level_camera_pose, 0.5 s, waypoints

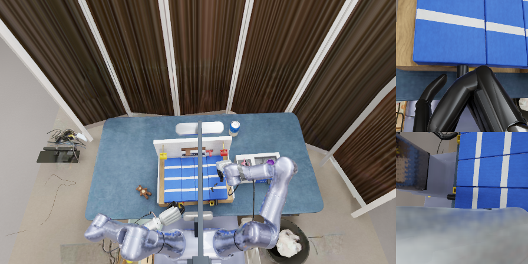R 121 1180 407, -27 85 -45, -14 43 89, 30, tips -18 93 122, -33 118 145, -31 77 88, -46 80 76, -61 81 63. L -120 1304 293, 19 83 52, 96 -26 6, 42, tips 21 89 121, 42 125 140, 32 81 73, 48 82 65, 64 82 55. Camera 1389, 0 86 51, 100 0 0
R530795352473585455486543589030t500500500i500500500m500500500r500500500l500500500 L470826323519583552596474506042t500500500i500500500m500500500r500500500l500500500

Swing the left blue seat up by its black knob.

R530795352473585455486543589035 L469824323519583552596474506000t496506490i499488496
